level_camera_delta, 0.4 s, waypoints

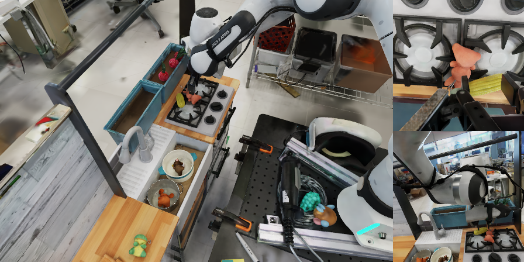R -11 786 814, -12 99 7, -28 3 -96, 46. Camera 1017, 0 80 60, 100 0 0

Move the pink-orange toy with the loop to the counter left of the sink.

R495503524500496503499
